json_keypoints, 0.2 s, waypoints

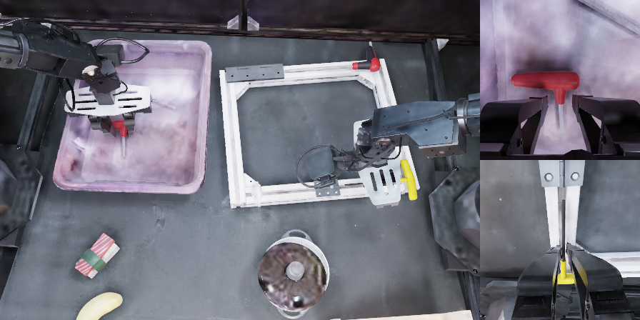R 59 -264 48, 3 -20 -98, 99 14 0, 3. L 149 233 27, 0 0 -100, 12 -99 0, 26. Camera -232 -25 778, 40 2 -92, 5 -100 0
{"right": {"points": [55.0, -239.8, 165.3, 47.7, -265.9, 47.9, 70.3, -262.8, 48.0]}, "left": {"points": [148.8, 232.1, 146.6, 152.0, 209.6, 26.5, 146.5, 255.5, 26.7]}}

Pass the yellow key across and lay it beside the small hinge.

{"right": {"points": [55.1, -240.1, 165.4, 49.1, -265.8, 47.9, 68.9, -263.0, 48.0]}, "left": {"points": [146.6, 231.1, 138.9, 150.0, 208.3, 18.8, 144.5, 254.9, 19.0]}}
